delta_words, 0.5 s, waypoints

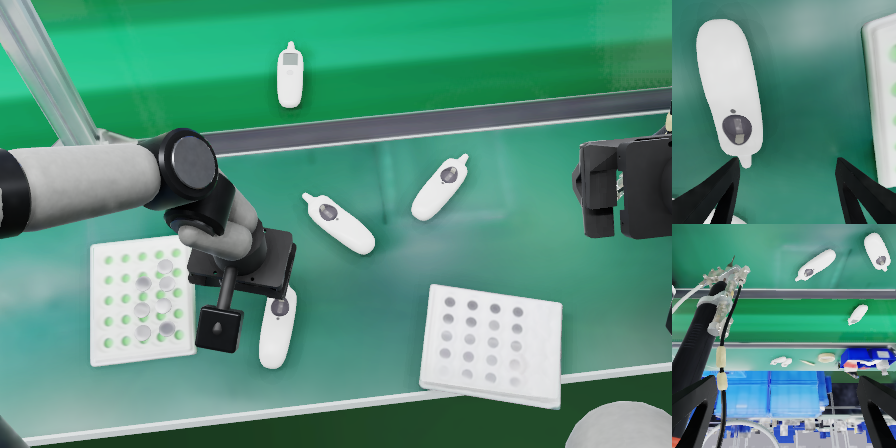R 237 498 292, -7 83 56, -99 0 -12, 89. L -104 800 325, -2 100 1, -98 -2 18, 61. Camera 860, 0 89 45, 100 0 0

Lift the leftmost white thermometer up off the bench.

L right 29 down 12 near 6 ccw 1 tipright 1 open 1
